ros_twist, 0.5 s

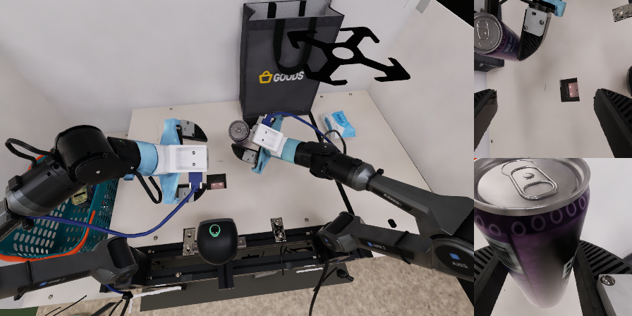R 275 -54 206, 64 69 -35, 75 -47 46, 55. L 155 55 272, 38 -52 -77, -86 11 -50, 93. Camera -122 2 703, 54 -6 -84, -12 -99 0

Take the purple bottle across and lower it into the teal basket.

right_twist: {linear: {x: -0.073, y: 0.056, z: -0.033}, angular: {x: -0.15, y: -0.03, z: 0.31}}
right_gripper: {position: 0.015}
left_twist: {linear: {x: -0.009, y: -0.009, z: -0.002}, angular: {x: 0.00, y: -0.01, z: -0.05}}
left_gripper: {position: 0.093}
